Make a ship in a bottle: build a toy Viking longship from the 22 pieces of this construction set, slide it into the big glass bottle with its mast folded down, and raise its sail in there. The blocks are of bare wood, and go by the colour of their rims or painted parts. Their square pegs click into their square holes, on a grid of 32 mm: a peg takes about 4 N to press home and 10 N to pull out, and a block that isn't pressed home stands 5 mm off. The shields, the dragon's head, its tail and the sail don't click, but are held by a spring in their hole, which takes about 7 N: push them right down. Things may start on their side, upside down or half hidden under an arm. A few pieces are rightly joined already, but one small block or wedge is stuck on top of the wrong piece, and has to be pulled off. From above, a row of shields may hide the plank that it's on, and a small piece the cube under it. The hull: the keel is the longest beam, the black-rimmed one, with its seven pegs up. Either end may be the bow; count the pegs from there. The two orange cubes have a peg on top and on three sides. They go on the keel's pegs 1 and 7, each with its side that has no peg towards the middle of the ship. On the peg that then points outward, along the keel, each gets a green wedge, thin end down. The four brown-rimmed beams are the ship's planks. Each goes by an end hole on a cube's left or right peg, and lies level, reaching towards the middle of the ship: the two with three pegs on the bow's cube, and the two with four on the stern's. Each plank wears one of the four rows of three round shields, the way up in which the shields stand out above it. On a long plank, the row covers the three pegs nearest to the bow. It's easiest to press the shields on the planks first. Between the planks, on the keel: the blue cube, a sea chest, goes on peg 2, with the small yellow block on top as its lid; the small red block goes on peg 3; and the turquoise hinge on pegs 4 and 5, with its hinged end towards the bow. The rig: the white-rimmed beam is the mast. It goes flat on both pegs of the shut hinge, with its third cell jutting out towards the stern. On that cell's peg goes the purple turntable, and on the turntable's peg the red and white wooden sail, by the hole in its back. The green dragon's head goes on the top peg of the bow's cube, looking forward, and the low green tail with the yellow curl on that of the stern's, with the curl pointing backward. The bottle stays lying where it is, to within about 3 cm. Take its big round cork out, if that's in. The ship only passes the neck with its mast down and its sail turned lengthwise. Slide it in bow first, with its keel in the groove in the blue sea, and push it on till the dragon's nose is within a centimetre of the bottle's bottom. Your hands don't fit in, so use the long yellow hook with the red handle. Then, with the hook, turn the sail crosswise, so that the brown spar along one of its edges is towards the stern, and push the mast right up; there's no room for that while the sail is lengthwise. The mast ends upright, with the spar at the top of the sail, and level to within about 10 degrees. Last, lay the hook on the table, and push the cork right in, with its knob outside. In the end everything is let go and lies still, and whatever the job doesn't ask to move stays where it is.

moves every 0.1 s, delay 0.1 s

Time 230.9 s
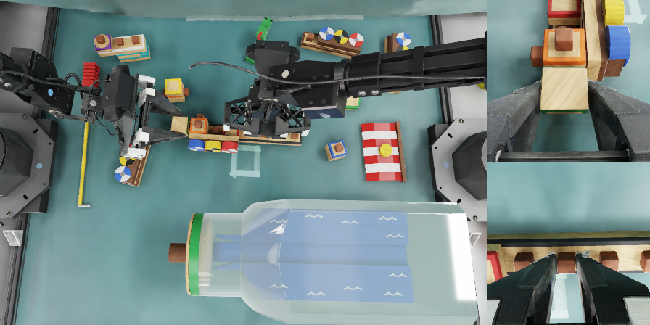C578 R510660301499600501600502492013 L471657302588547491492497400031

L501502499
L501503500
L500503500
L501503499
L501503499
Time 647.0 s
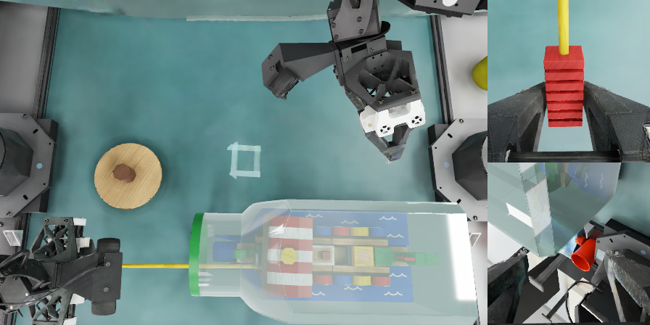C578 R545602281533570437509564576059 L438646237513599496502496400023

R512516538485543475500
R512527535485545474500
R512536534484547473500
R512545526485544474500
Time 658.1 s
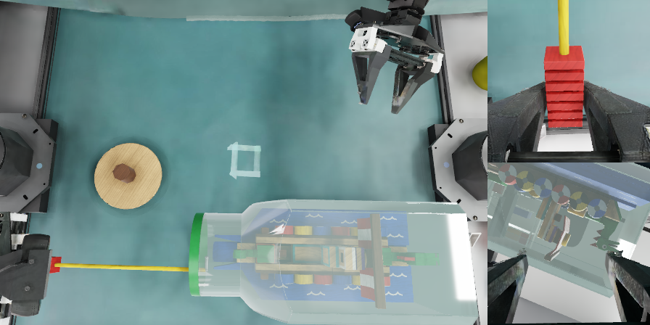C578 R556628303475540412592538491060 L414641238514599493498494400024

L473517508502507504490
L487523508503508505490
L493527507502510505490
L499532507503511506490
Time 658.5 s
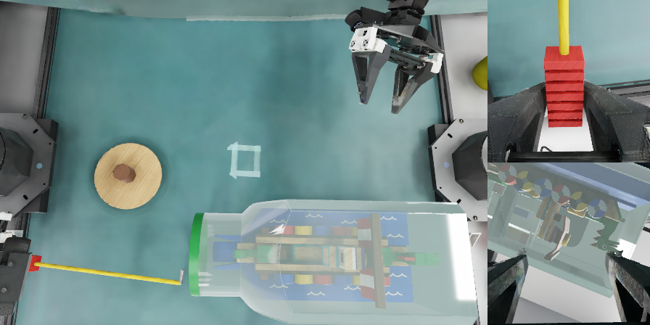C578 R556628303475540412592538491060 L407647239509599492486494401024

L504533506503509506490
L506531506504507507490
L507528507504506508490
L503525507504502506490
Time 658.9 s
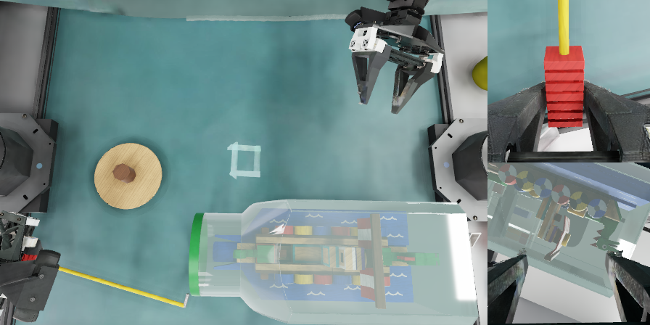C578 R556628303475540412592538491060 L410655238502600494474495404024

L501522505502499503490
L498515504
L497509506
L495507508502499502490
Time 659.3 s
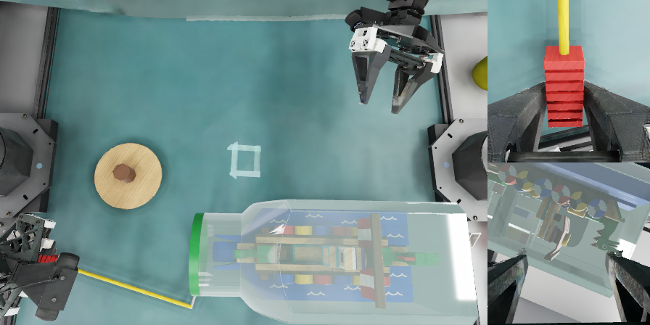C578 R556628303475540412592538491060 L412660238500600494473494404024

L495506508503499502490
L495506509503499502490
L495505508502499502490
L496504507
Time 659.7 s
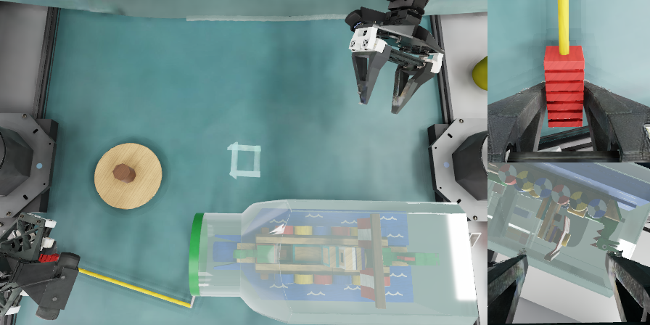C578 R556628303475540412592538491060 L411661239500600495473495404024

L498503504
L499501502
hold
hold
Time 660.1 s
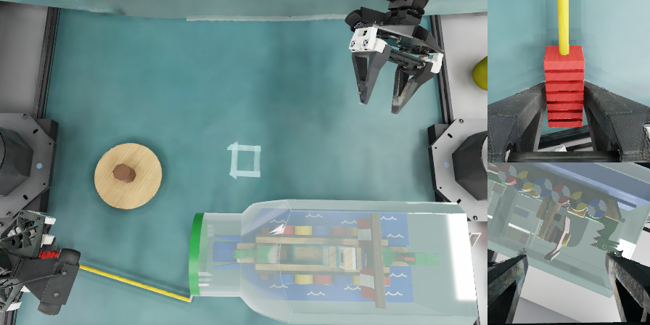C578 R556628303475540412592538491060 L410662240499600496474496404024

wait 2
L500503501501500500490
L500506502
L501508501
L501508500
L501506500
L500503501
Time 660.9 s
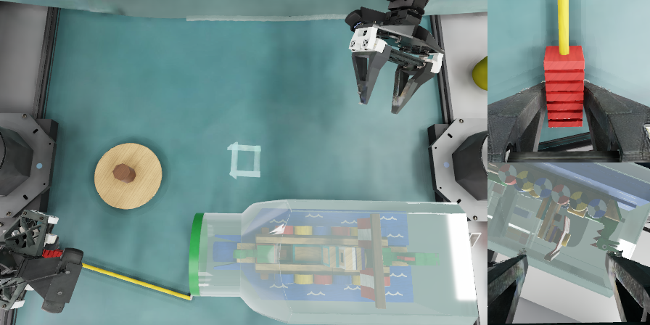C578 R556628303475540412592538491060 L410664240498600497473496404024

hold
hold
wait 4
L500501501501500500516
L501501500500499500516
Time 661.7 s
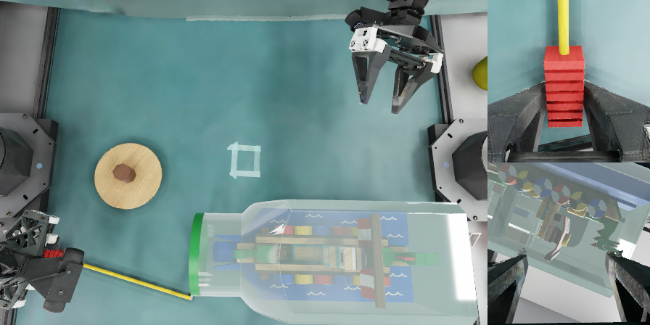C578 R556628303475540412592538491060 L410664240499600497473496404024

L500501500500499501513
hold
hold
hold
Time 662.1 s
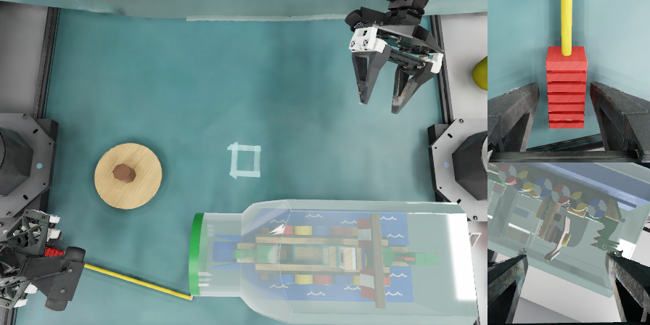C578 R556628303475540412592538491060 L410665241498600497474497403038

hold
L501489499
L502479498
L511462497501497501500
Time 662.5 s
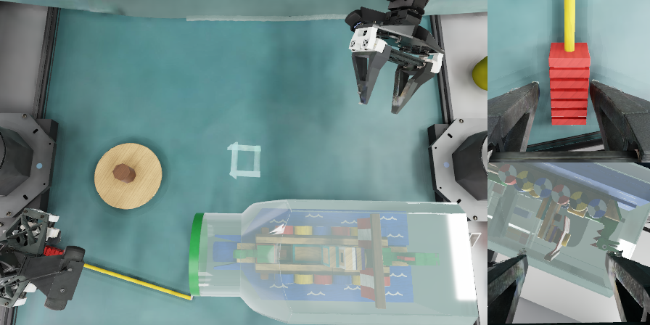C578 R556628303475540412592538491060 L410663241497600498474498403038

L519452497503494502500
L531448502505489507505
L539449506506487510505
L544453511505485512506
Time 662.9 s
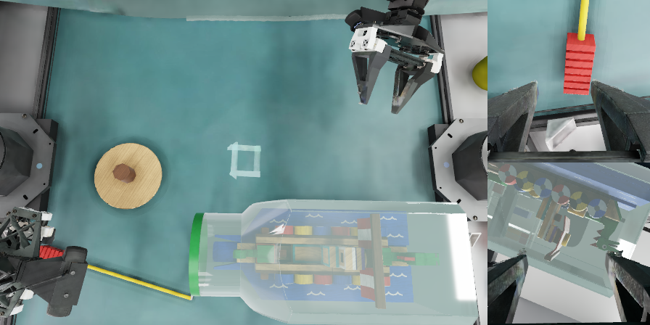C578 R556628303475540412592538491060 L417649242490599504482502402040

L544456515505485513500
L542463519504485514505
L541468523502485515500
L540477528500485515500
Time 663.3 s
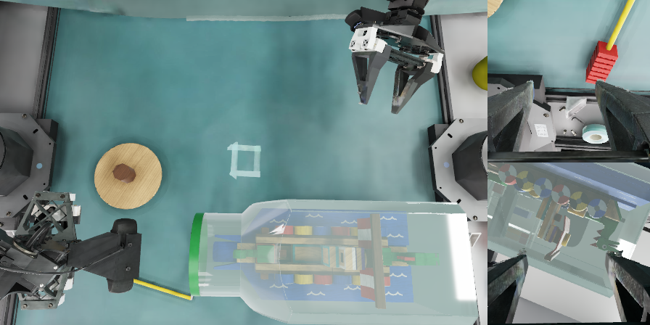C578 R556628303475540412592538491060 L432636249472596508500508400046

L539482531499485515500
L538492535497485515500
L536499537495485514500
L533508542493485513500
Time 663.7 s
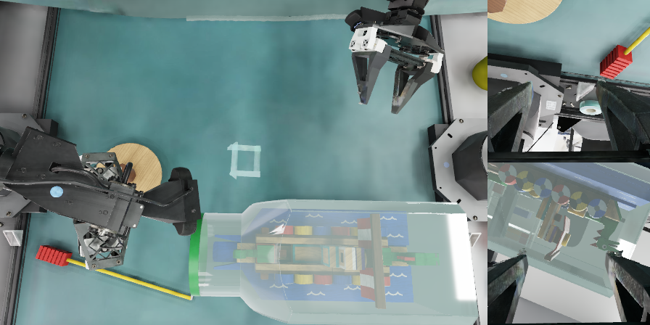C578 R556628303475540412592538491060 L445633261452588500516509402047

L531514545492485513500
L525515543491486511500
L520514540491487509500
L510514528493491505500
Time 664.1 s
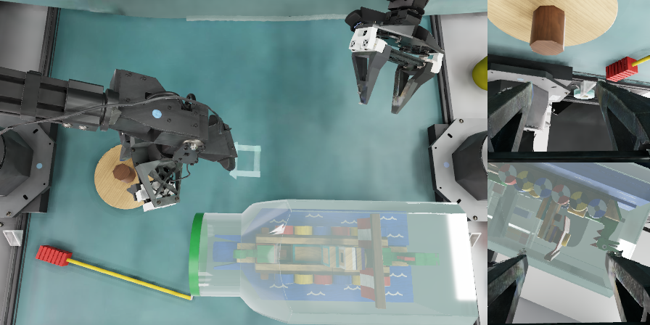C578 R556628303475540412592538491060 L455640279438576480534503406047

L502514517495493503500
L498512504497497501500
L495512495497499501500
L493511492498500501500
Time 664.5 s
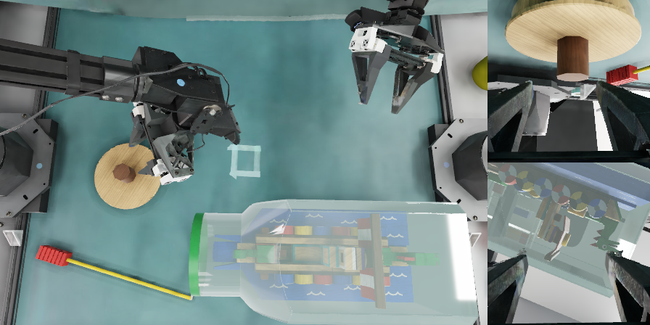C578 R556628303475540412592538491060 L455646283437573473540501408047

L493510492498500502500
L496505494
L498500495
L499497496
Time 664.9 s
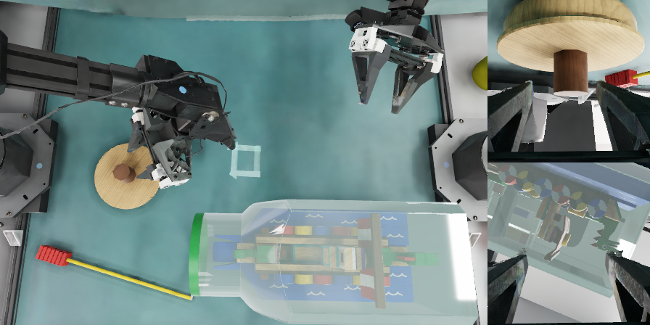C578 R556628303475540412592538491060 L453650282435571471541500409047

L499496496
L500496497
L500496497
L500496497
L500496498
L500496498
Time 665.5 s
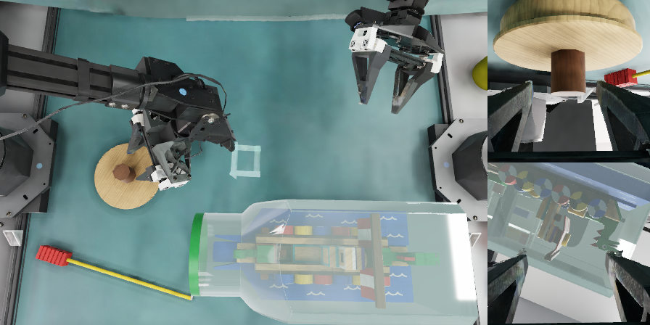C578 R556628303475540412592538491060 L453650281435570471540500408047

L501497500
L501497500
hold
hold
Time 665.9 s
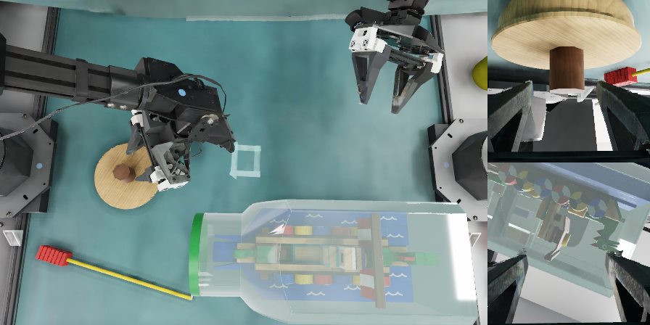C578 R556628303475540412592538491060 L453649281435570471540500408047

hold
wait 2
L497499497500500497500
L494496495501501494500
L487508493501501497500
